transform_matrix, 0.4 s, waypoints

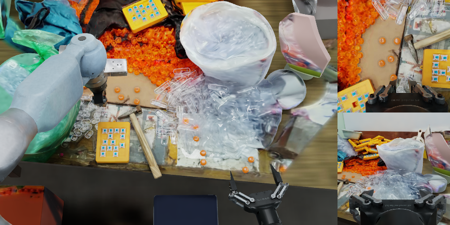R 420 -205 143, 95 17 -28, 18 -98 2, 104. L 649 196 56, 7 0 -100, -100 -6 -7, 27. Camera 127 6 1205, 39 0 -92, -1 -100 0
right matrix: 0.271 0.178 0.946 0.420 0.064 -0.984 0.166 -0.205 0.960 0.016 -0.278 0.143; gripper: 0.104
left matrix: 0.056 -0.996 0.068 0.649 -0.998 -0.056 0.004 0.196 0.000 -0.068 -0.998 0.056; gripper: 0.027

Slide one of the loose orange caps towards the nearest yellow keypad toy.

left matrix: 0.092 -0.993 0.076 0.674 -0.996 -0.092 0.006 0.202 0.001 -0.077 -0.997 0.043; gripper: 0.028
